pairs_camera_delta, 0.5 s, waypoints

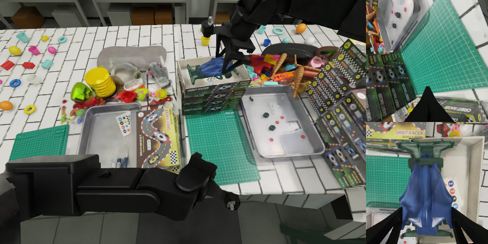R 118 -180 492, -29 50 81, -17 -86 48, 65. L 75 123 467, 47 -15 87, -30 90 32, 0. Base. Camera 580, -1 -49 -87

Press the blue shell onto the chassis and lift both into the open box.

R: position x=-6 y=-22 z=+38 rotation rx=+1.4 ry=-0.5 rz=-0.4 grip=-15 | L: rotation rx=+0.0 ry=+0.1 rz=+0.0 | base forward=+0 left=+0 turn_left=+0.1
